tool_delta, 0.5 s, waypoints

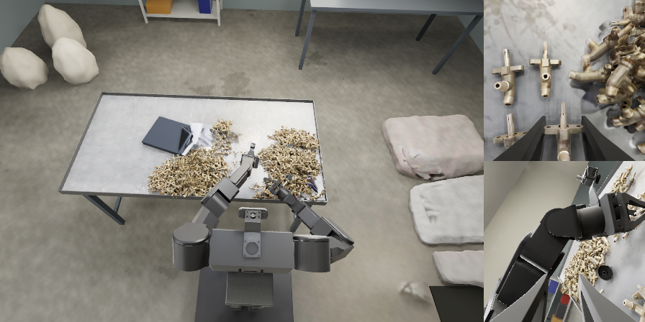R 139 1241 631, -76 -14 64, 15 91 38, 30. L 69 1349 813, 13 83 54, 97 0 -23, 35. Camera 1373, 1 86 52, 100 -1 0

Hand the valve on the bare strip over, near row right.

R500500500500499499500 L495500506499500499465
